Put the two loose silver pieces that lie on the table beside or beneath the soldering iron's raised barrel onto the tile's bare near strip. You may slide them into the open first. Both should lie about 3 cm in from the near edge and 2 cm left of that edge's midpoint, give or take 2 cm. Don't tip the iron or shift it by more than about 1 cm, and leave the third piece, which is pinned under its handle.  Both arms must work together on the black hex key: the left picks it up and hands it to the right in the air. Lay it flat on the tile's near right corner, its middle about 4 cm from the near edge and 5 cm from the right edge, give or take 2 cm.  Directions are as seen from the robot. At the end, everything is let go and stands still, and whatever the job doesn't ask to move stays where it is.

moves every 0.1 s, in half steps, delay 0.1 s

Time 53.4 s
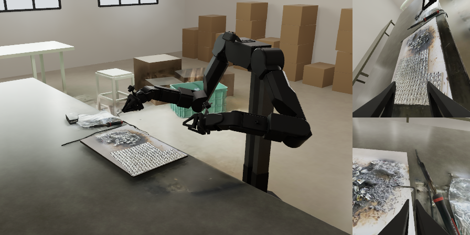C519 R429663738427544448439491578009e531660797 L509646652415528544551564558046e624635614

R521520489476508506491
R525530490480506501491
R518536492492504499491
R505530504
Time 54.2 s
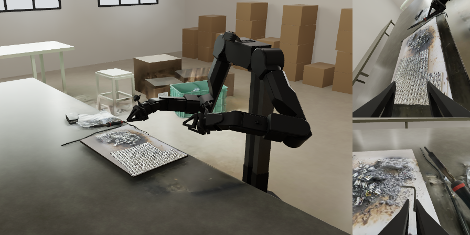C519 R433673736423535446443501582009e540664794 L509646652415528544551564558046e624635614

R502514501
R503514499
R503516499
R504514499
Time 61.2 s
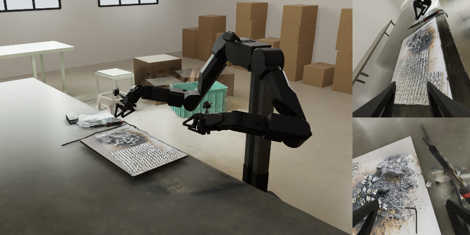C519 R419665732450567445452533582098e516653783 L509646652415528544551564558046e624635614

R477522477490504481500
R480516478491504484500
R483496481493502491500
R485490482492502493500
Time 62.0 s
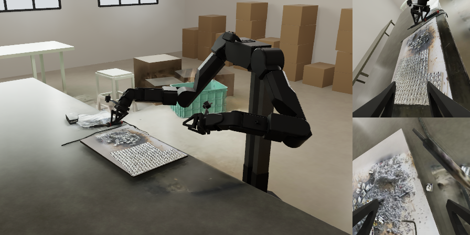C519 R415674729459572444462542582099e509648780 L509646652415528544551564558046e624635614

R486492480493502495500
R489488483494502500500
R493486485
R493482485
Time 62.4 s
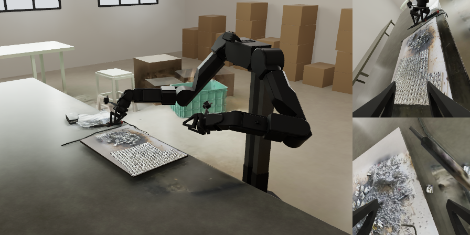C519 R414675729460572444463543582099e508647779 L509646652415528544551564558046e624635614

R493482485
R495482485
R495482485
R492482487
R492482487
R494482487
R494482487
R492482487
R492482487
R494482487
R494484487
R494482487
R494482487
R494482487
R492482487
R494484487
R493484489
R493486491
R493486491
R495486492
R495486492
R495486492
R490494488491496501500
R486504484485490501500
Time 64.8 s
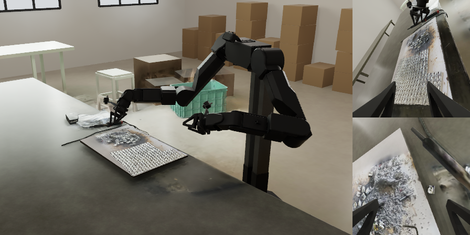C519 R413674727460570441462545581099e507646779 L509646652415528544551564558046e624635614

R489520490485490499500
R490528503489492496500
R492526510491494497500
R490514509494494498500
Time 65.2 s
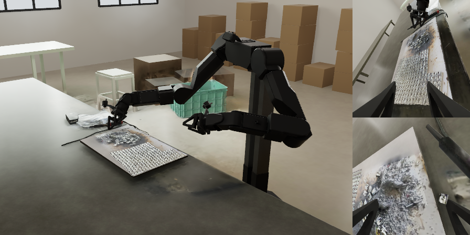C519 R413678723465564432455552572099e504643779 L509646652415528544551564558046e624635614

R493508502496492501500
R494508498497492503500
R497510501497494501500
R500508500496492499500
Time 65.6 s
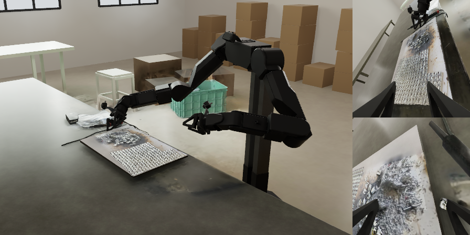C519 R413680721468561427450554567099e500639780 L509646652415528544551564558046e624635614

R498502499494490498500
R492496504
R493498508
R495500507
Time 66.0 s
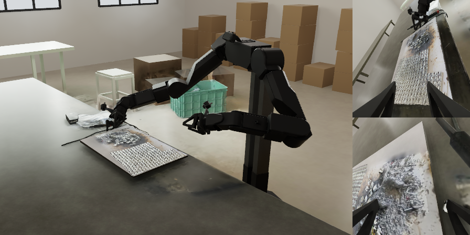C519 R413680721472559424448557564099e498636781 L509646652415528544551564558046e624635614

R498500506
R495498507
R494494506
R495494507
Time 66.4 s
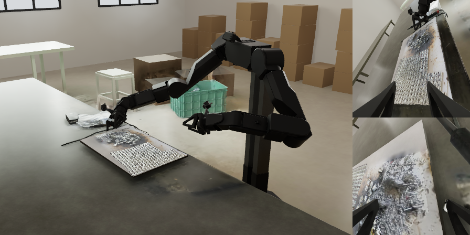C519 R413681720472559424448557564099e497635781 L509646652415528544551564558046e624635614

R495494507
R494494506
R495496507
R494494506
R494494506
R495494507
R495494507
R494494506
R495496507
R494494506
R494494506
R494494506
R494494506
R494494506
R495496509
R495498507
R499498504
hold
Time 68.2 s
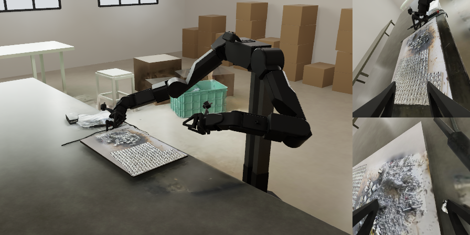C519 R412680721472559424448557564099e497635781 L509646652415528544551564558046e624635614

hold
R501506498
R501512496
R503514497
R506514502
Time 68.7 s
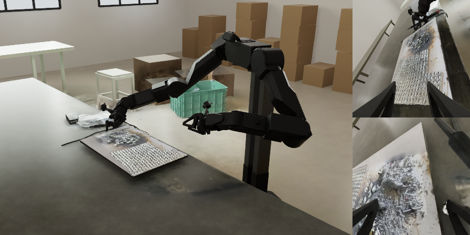C519 R412681720472559424448557564099e497635781 L509646652415528544551564558046e624635614

R506514502
R507516505
R512522507
R511520506
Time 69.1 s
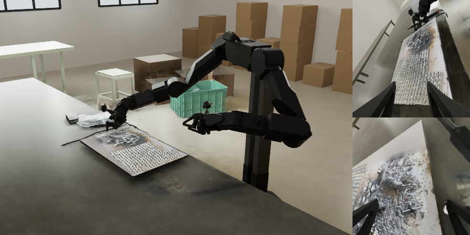C519 R412682720471558424447557563099e497635781 L509646652415528544551564558046e624635614

R511518506
R509516505
R509516505
R509516505
R509516505
R509516505
R509516505
R509516505
R507514505
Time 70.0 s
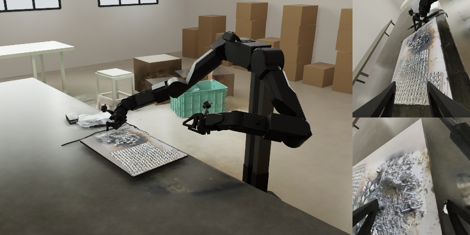C519 R413682720471558424447557563099e497635781 L509646652415528544551564558046e624635614

R507514505
R505510504
R505510504
R505510504
R505512504
R505512504
R505510504
R505510504
R505510504
R505510504
R505510504
R505512504
R505512504
R505510504
R505510504
R506512506
R509514510
R509514512503502499500
R506514513501504498500
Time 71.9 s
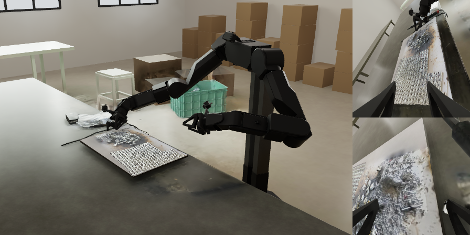C519 R413682721471558424446555563099e498636782 L509646652415528544551564558046e624635614

R503514514502508494500
R503514516503514492500
R505514515505516493500
R508514513505516493500
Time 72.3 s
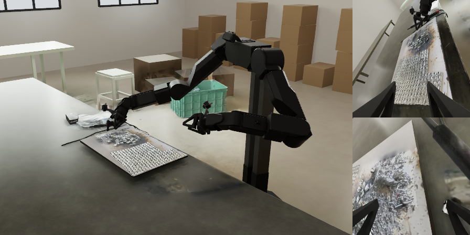C519 R412683726466562429453554570099e501640782 L509646652415528544551564558046e624635614

R511514510509516493500
R512516515514516490500
R514516516515516493500
R513516511513514492500
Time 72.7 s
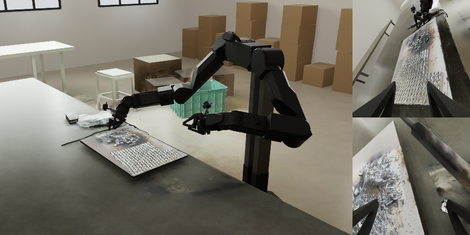C519 R412684730460570441465548580099e505644781 L509646652415528544551564558046e624635614

R518514509509510493500
R517514511509508493500
R522516516507506492500
R525514520505506491500
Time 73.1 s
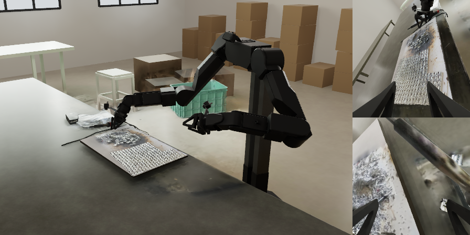C519 R413684734459576449472543586099e509648781 L509646652415528544551564558046e624635614

R528516523505508493500
R527514525505508493500
R527514525505508491500
R525514526505508491500
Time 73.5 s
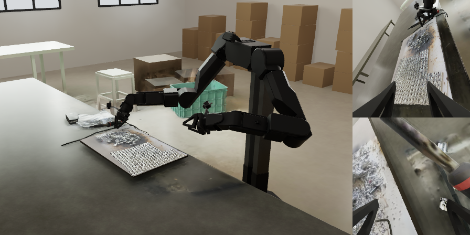C519 R417685739460579455478539589099e512650782 L509646652415528544551564558046e624635614

R510500512502504494500
R496486501
R496460492
R503436486
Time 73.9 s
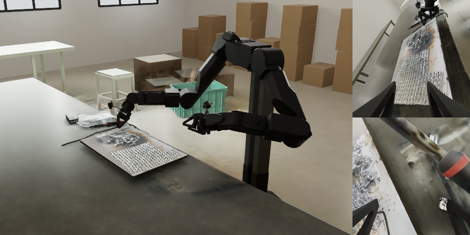C519 R419685742463583458481538591099e513651782 L509646652415528544551564558046e624635614

R505404481499500504500
R511390476501498504500
R500422487511494498478
R490456498522490491478
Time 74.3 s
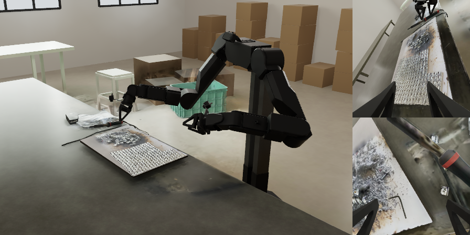C519 R423672741467586462482534592088e511650781 L509646652415528544551564558046e624635614

R483480507529490485470
R481498523532492482483e444444520
R483506528531492479473e443440522
R485506529533490478483
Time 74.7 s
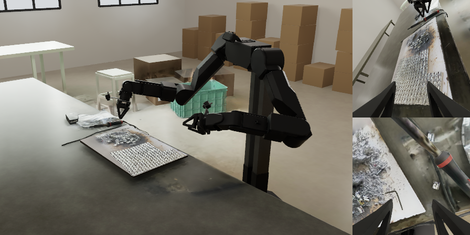C519 R422671744481596480478516596048e503641783 L509646652415528544551564558046e624635614

R485504518530492481476
R487504512528492482486
R486514522521494489491
R482520525512500496500
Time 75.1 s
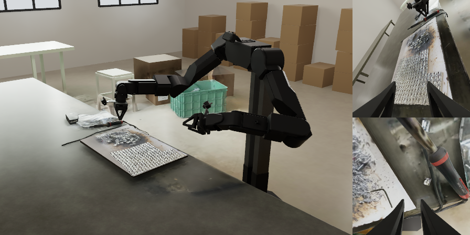C519 R420674747493600496473502596023e494631787 L509646652415528544551564558046e624635614

R489522513
R491516501
R489506494
R490502492
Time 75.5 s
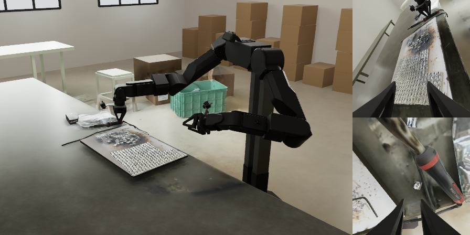C519 R419680751495600498475500597023e492628787 L509646652415528544551564558046e624635614

R490500488e488478493
R491500484e486478493
R488498493
R488492498
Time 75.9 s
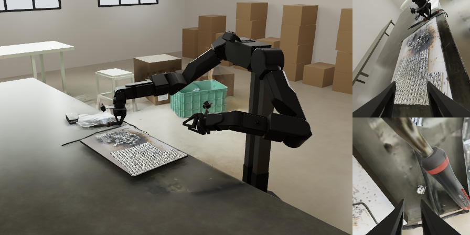C519 R419683749494600498474500597023e492627786 L509646652415528544551564558046e624635614

R491488495
R490486492
R491486490
R490486492
R490484492
R490484492
R491484490
R491484490
R491484490
R491484490
R491484490
R491484490
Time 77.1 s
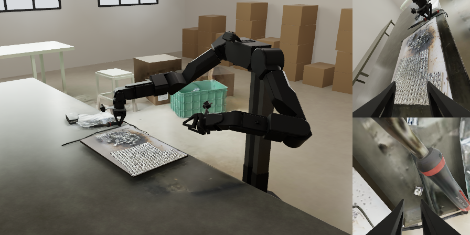C519 R419683750495600498474500597023e491626786 L509646652415528544551564558046e624635614

R492488493
R497494497
hold
hold
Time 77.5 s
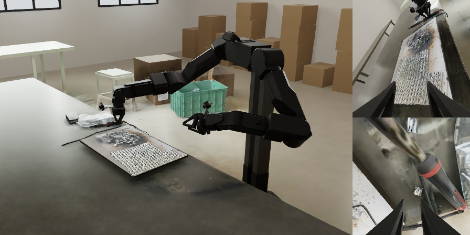C519 R418681749494600498475500597023e490625785 L509646652415528544551564558046e624635614

hold
R497512501501506498490
R492522505501512498490
R491530507501516496488
R494530504499516496494
R499520502499512496500
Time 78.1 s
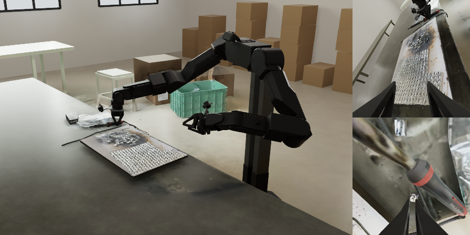C519 R415686751494600500483499599002e489623783 L509646652415528544551564558046e624635614

R504516501499508497500
R503514499
R506516496
R512520496
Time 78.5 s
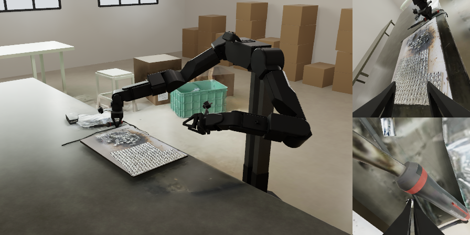C519 R415688753494600500487499599003e489622782 L509646652415528544551564558046e624635614

R513516492
R515520493
R515522493e506510502
R515520493
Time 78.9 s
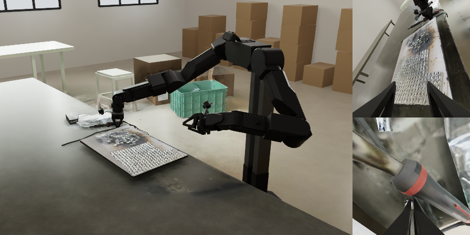C519 R416690752495600498488502599003e489623782 L509646652415528544551564558046e624635614

R514520503
R511516504
R510514508
R509514510
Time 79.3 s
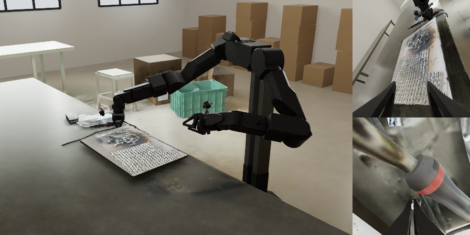C519 R417690750494600498487501599003e490624782 L509646652415528544551564558046e624635614

R509516510
R509514510
R509514510
R507514509
R509516510
R509514510
R509514510
R509516510
R509516510
R509516510
R509514510
R509516510
R509516510
R509514510
R507514509
R509516510
R509514510
R507514509
R509516510
R509514510
R507514509
R509514510
R511518510
R514520509
R514522507
R518522504503496497500
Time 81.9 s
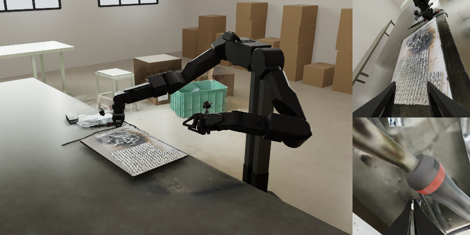C519 R417690750494600498487501599003e490624782 L509646652415528544551564558046e624635614

R519522500503494497500
R520522499503492497500
R520520499501492496500
R520520499503492497500
